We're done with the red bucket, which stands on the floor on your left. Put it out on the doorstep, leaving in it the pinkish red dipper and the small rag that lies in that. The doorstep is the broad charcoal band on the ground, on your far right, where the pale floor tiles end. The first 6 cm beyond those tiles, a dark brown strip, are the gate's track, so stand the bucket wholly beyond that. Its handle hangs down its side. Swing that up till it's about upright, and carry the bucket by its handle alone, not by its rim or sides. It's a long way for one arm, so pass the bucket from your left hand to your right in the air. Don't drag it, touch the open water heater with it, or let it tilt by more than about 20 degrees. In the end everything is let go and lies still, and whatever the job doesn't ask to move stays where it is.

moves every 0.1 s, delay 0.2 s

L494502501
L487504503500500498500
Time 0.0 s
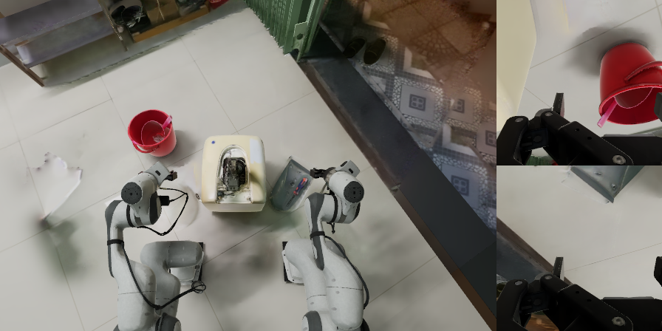C573 R591795337501587550400502499087e575752186 L411797334501588547400500502088e423753184

L474509507501499495500
L466512510501499493500
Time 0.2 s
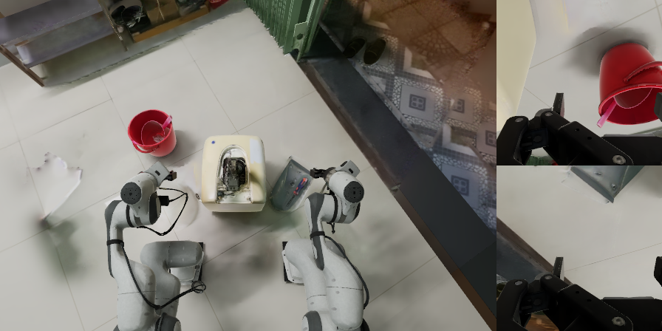C573 R591795337501587550400502499087e575752186 L409798334502588547400501502088e422753185

L457517514501498489500
L451520518501498485500
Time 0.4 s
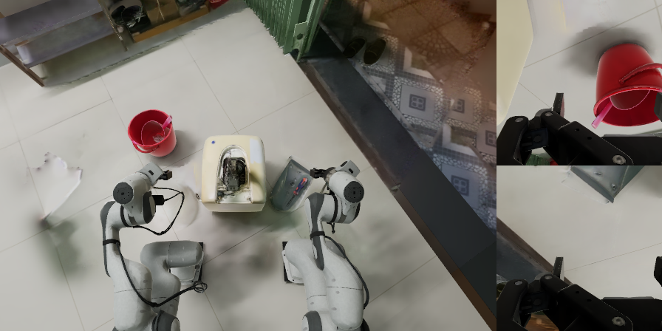C573 R591795337501587550400502499087e575752186 L402801336506588548400506501088e421750187

L449525522502498481500
L452526523502497479500
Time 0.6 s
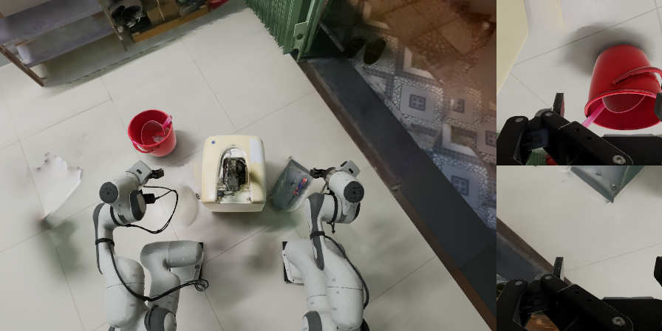C573 R591795337501587550400502499087e575752186 L388806340517585549402521498088e415745194

L456527524503497478489
L457527524503497477489
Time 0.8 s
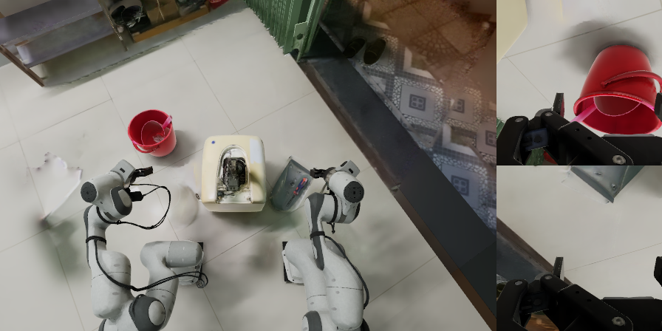C573 R591795337501587550400502499087e575752186 L381811343526582551406532496088e409742200

L461529524503497477481
L463529524503497477490
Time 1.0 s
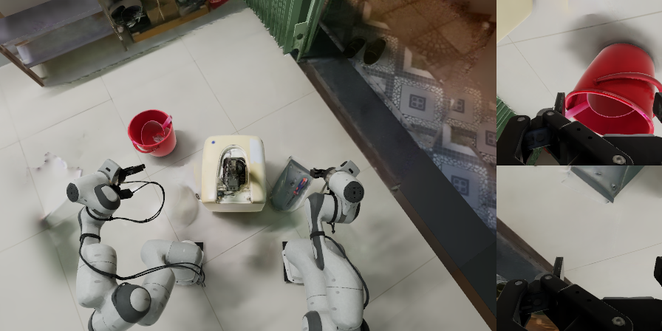C573 R591795337501587550400502499087e575752186 L372817347538575554413548494076e399740208

L466529524503496477480
L466530524503497477489
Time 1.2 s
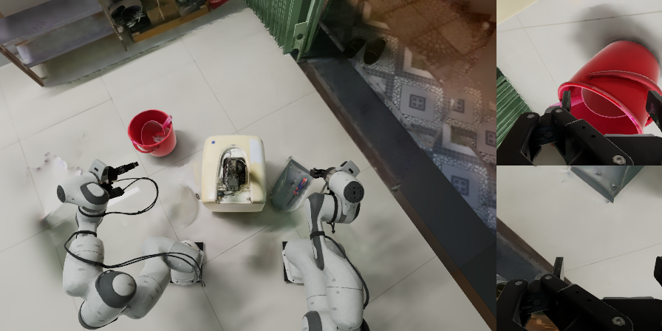C573 R591795337501587550400502499087e575752186 L364823351548567557422563492066e388741216

L469531524503497477480
L470532524503497476490
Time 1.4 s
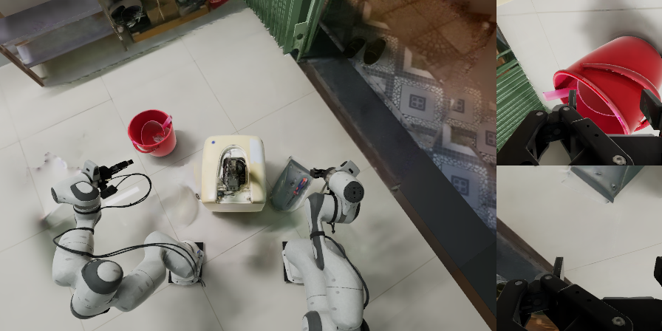C573 R591795337501587550400502499087e575752186 L356831357559554561438578491055e374747224

L472536522503496477484
L472537523502496477493
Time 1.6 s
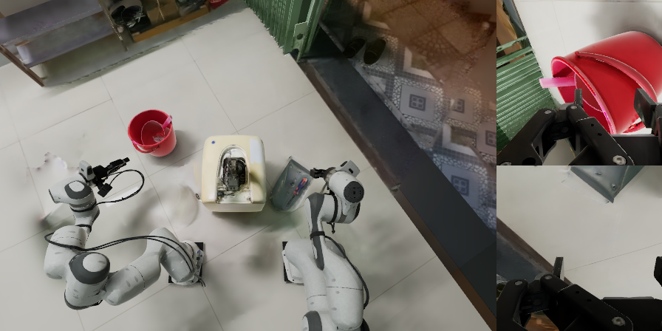C573 R591795337501587550400502499087e575752186 L351836361564544563449586492045e365755227

L478538524502497479493
L481540524502497481500
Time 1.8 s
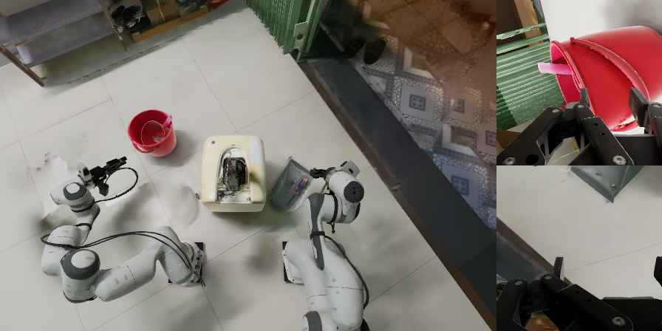C573 R591795337501587550400502499087e575752186 L345847367569528567469595492038e353772231

L488535519501498486500
L492529515501499491500
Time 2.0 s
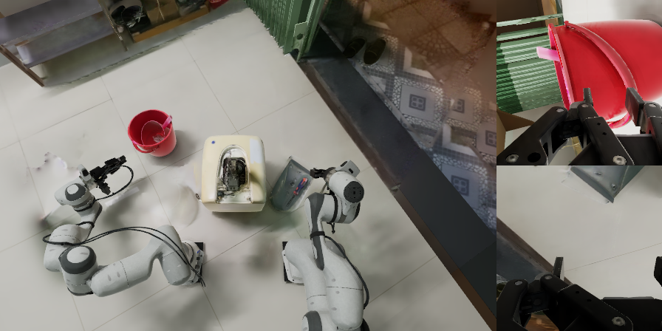C573 R591795337501587550400502499087e575752186 L342853371570520568480598493037e348781234

L497519509501500495500
L499514507500500497500
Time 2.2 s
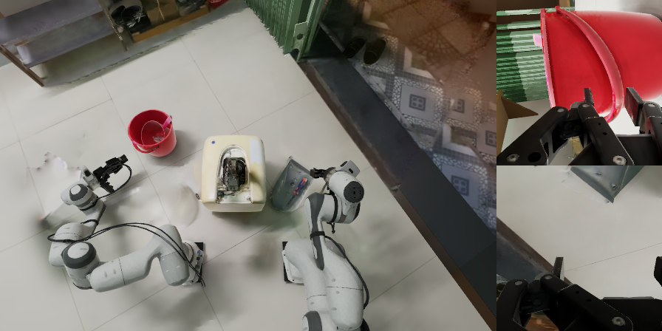C573 R591795337501587550400502499087e575752186 L341860374571514569487599494037e345790237

L500507502
L499502500
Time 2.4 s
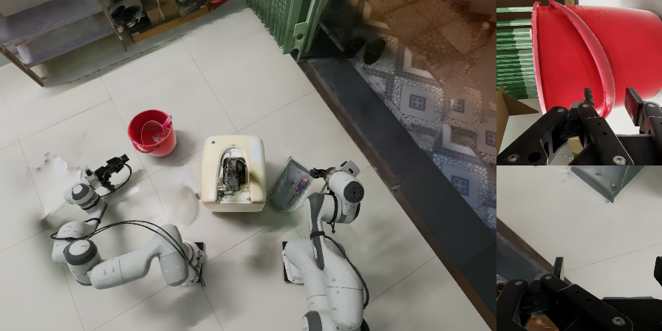C573 R591795337501587550400502499087e575752186 L341863375571511570490599494037e344794239

hold
hold
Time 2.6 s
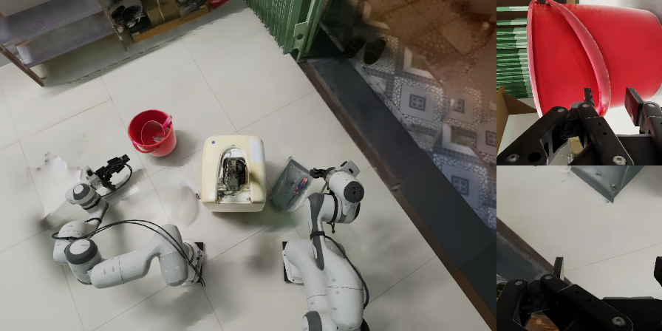C573 R591795337501587550400502499087e575752186 L340864375571511570490599494037e344795239

hold
L503501504
L505502508
L511505517
L514508524
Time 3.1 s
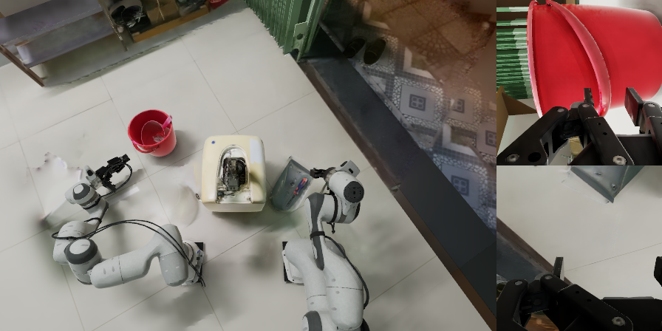C573 R591795337501587550400502499087e575752186 L341864376571512569489599494037e344795240

L517508526501500500500
L517507524501501500500
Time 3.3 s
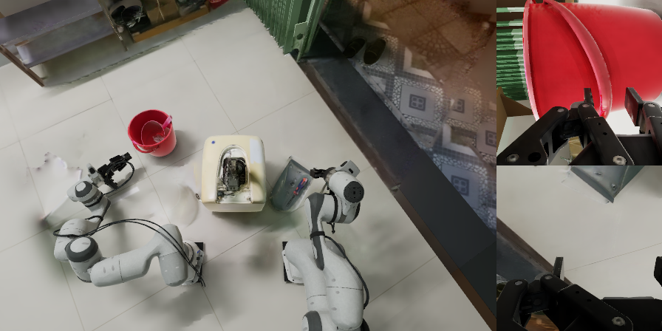C573 R591795337501587550400502499087e575752186 L346866383571512569489599494037e344797244

L514504517
L511503513
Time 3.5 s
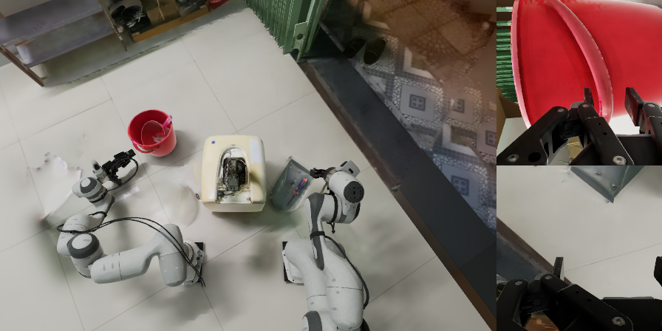C573 R591795337501587550400502499087e575752186 L349867386572511568489599495037e343798246

L507501508
L506501505
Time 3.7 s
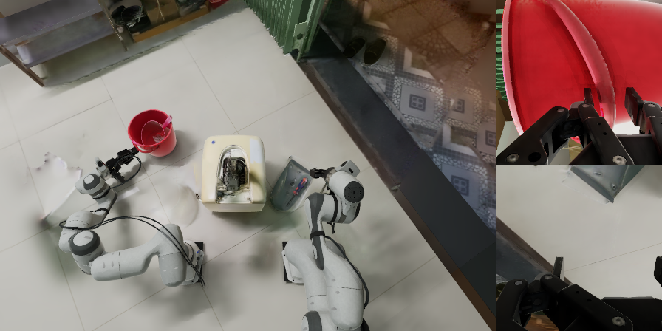C573 R591795337501587550400502499087e575752186 L351867389572512568489599495037e343799248

L502496503
L500491501
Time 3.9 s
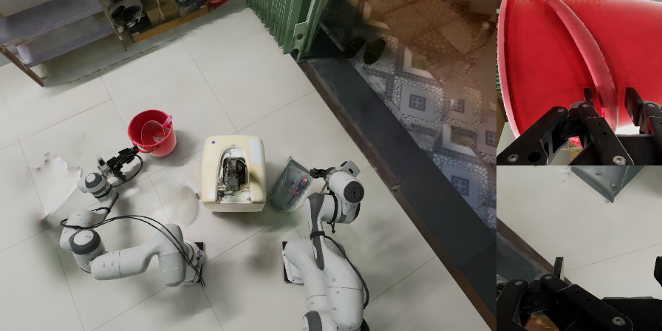C573 R591795337501587550400502499087e575752186 L352867390572512568489599495037e343799249

L495485498
L492484495499500501500
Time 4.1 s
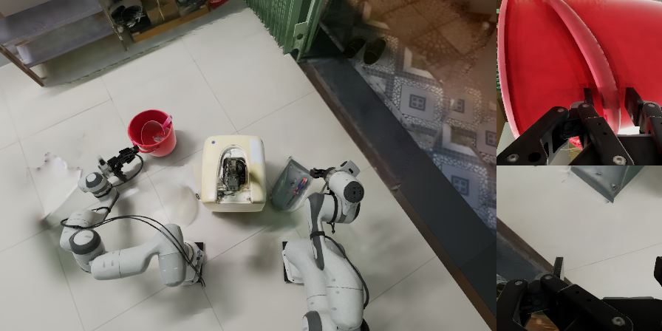C573 R591795337501587550400502499087e575752186 L352866391572511568489599495037e343799248

L492480494
L493479495
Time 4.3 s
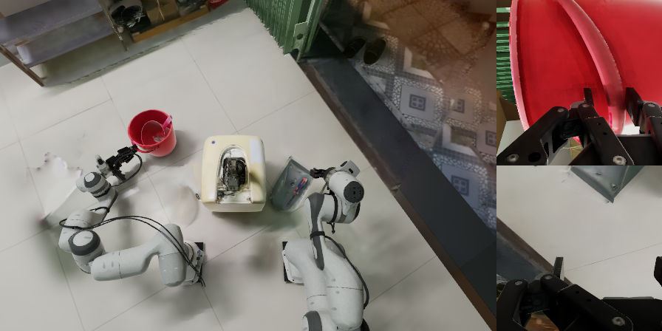C573 R591795337501587550400502499087e575752186 L350862390572512568489599495037e344797247

L494477496499500501500
L494476496
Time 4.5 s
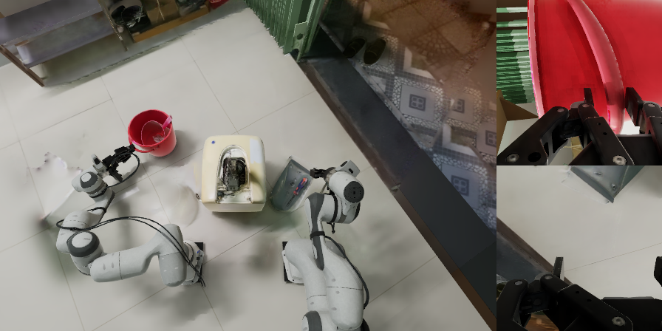C573 R591795337501587550400502499087e575752186 L349858389572513568488599494037e344794246

L497474498499500503500
L499474499499500504500
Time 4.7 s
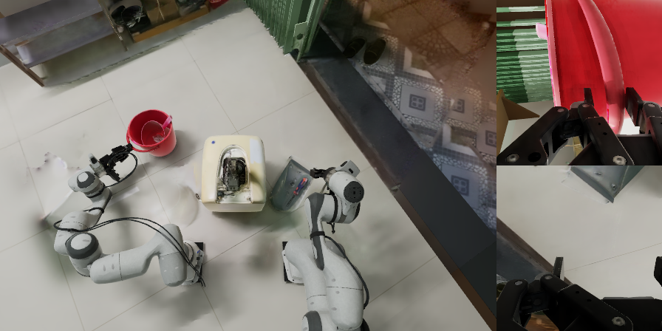C573 R591795337501587550400502499087e575752186 L347853388572514568487599493037e345791245

L502475500497499506500
L504475501495499508500
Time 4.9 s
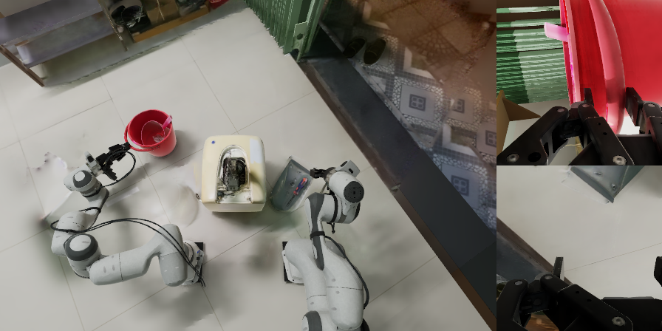C573 R591795337501587550400502499087e575752186 L347846388571518568483598492037e346785244

L507478502494498512500
L508480503494496515500
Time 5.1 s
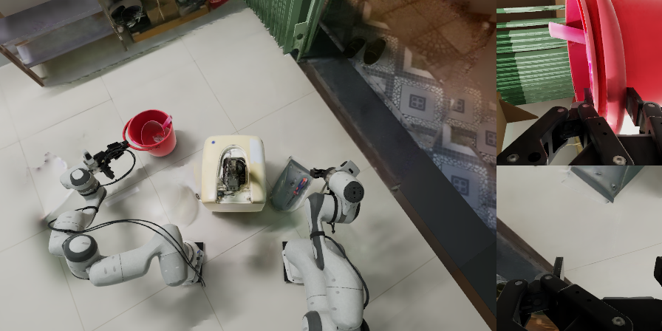C573 R591795337501587550400502499087e575752186 L347842388570523568479597489037e348780243

L509483504494495516495
L510483503494495516495
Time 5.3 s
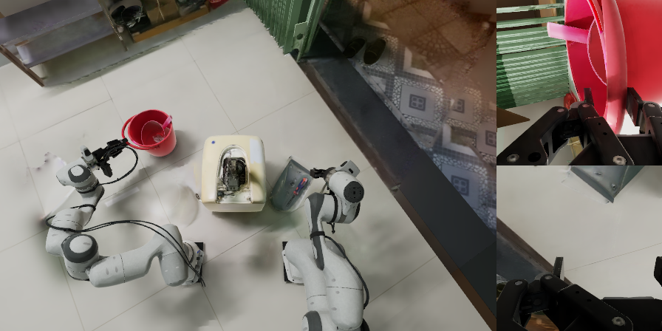C573 R591795337501587550400502499087e575752186 L348837390565534568468593484037e351772243

L510484504495495516500
L511485505495495516500
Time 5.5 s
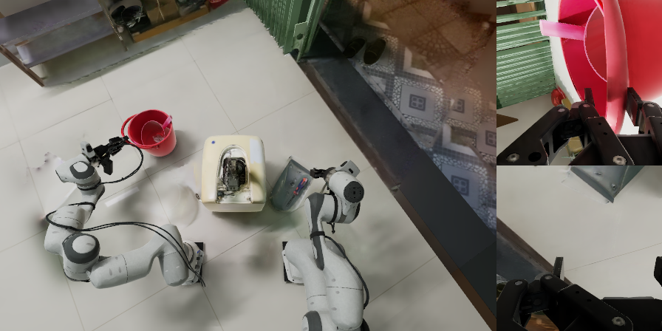C573 R591795337501587550400502499087e575752186 L351832391556547568455587478032e357761244

L512487505495496516500
L512486505495496516500
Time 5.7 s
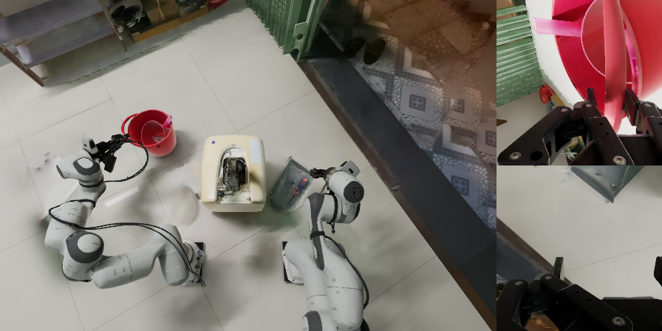C573 R591795337501587550400502499087e575752186 L353829392548555568446580473032e363753245

L512487506496496516500
L513489506496496517500
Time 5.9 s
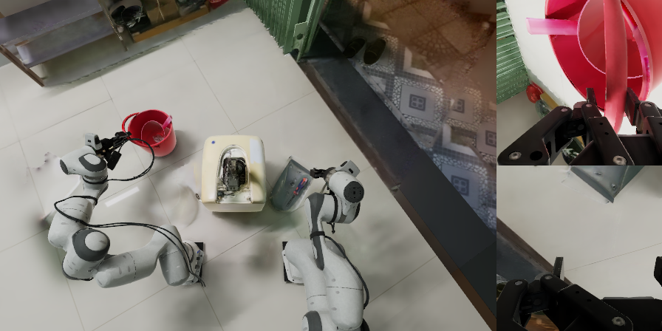C573 R591795337501587550400502499087e575752186 L355827394542561567439574470032e369748247

L514490507496497517500
L514490507496497517500
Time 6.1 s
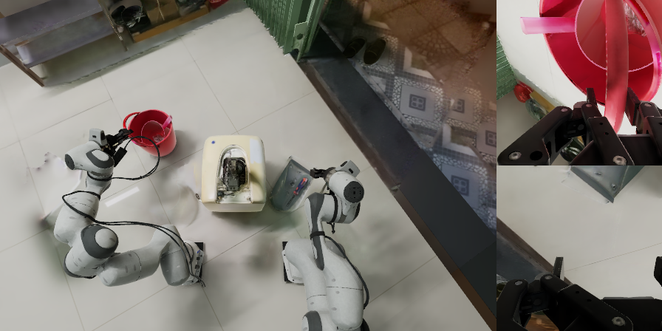C573 R591795337501587550400502499087e575752186 L358824396529569566429562466032e378740250

L514491507496497516500
L514493506496497516500
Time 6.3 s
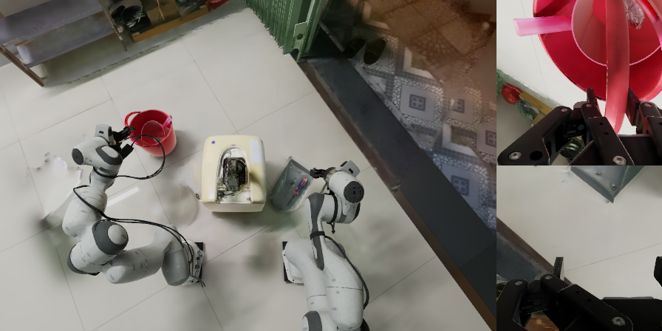C573 R591795337501587550400502499087e575752186 L361822397521573564424554464032e385736253

L515493507497497517500
L515494507497497517500
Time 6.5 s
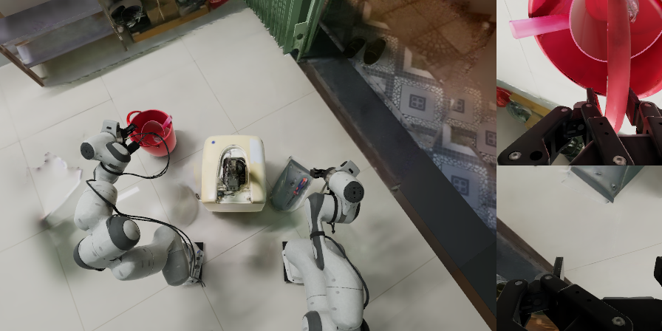C573 R591795337501587550400502499087e575752186 L365820399509578562418541460032e398731257

L514496506497497516500
L511496505497498514500
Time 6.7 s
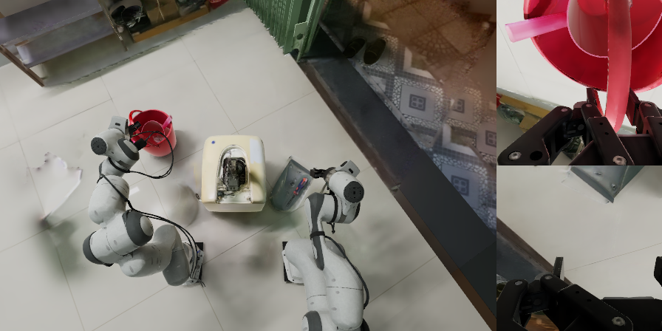C573 R591795337501587550400502499087e575752186 L368818401500579561415532459032e406729260

L508497504498499510500
L506497503499499508500
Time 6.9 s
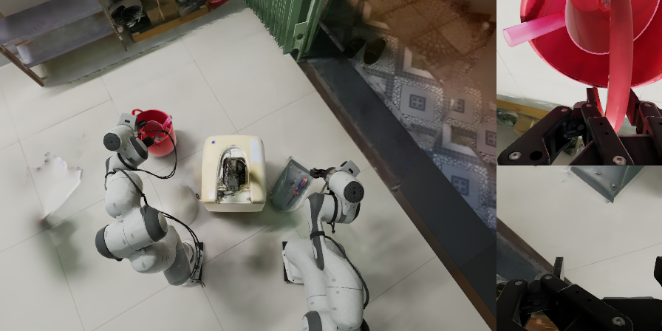C573 R591795337501587550400502499087e575752186 L371818403489581558412520457032e415728264

L504498502499500507500
L507500503499500506500
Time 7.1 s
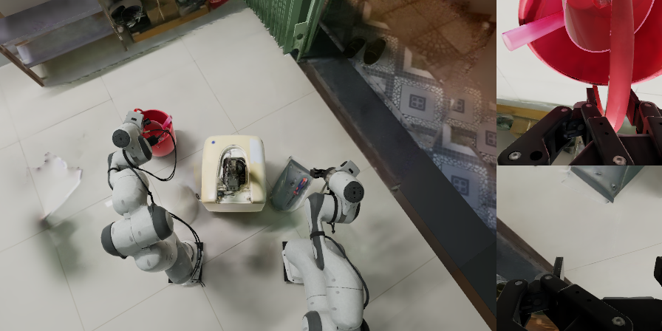C573 R591795337501587550400502499087e575752186 L372817403485581557411514456032e416728264

L505499503500499506500
L505499504500499507500
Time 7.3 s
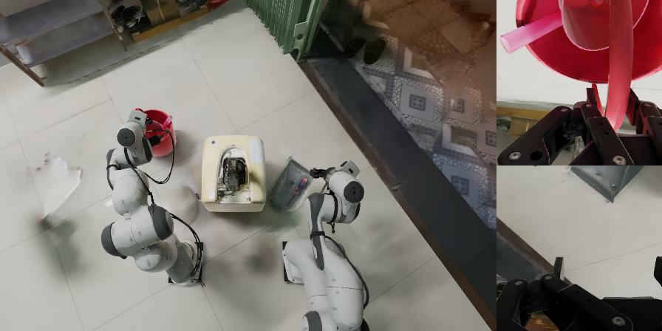C573 R591795337501587550400502499087e575752186 L374817404483580557411511457032e416728264

L504499502500499505500
L502499501499500504468
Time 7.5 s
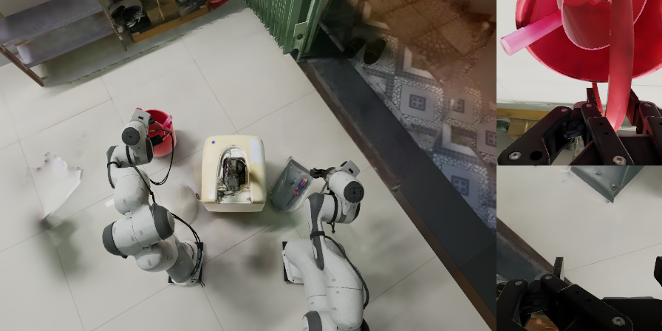C573 R591795337501587550400502499087e575752186 L375817404478580556410506456032e417728264

L501499502499500506468
L501499502499499504471
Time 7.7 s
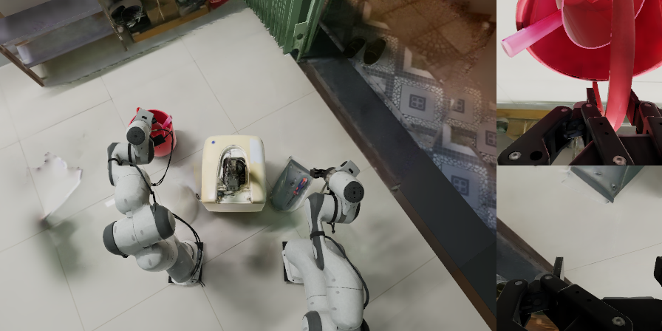C573 R591795337501587550400502499087e575752186 L375817405476579556410504456029e417728265

L500500501500499502480
L498500499500500500480
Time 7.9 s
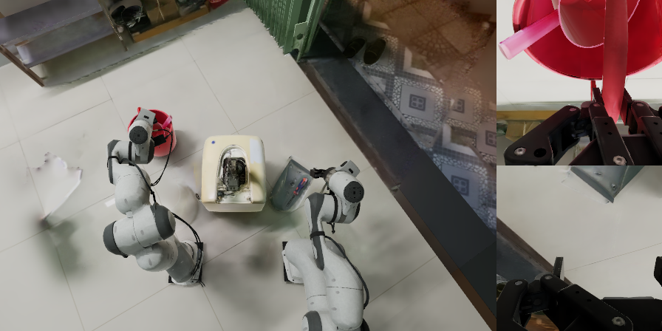C573 R591795337501587550400502499087e575752186 L376817405473579555410500456020e418728265

L498500499500500500480
hold
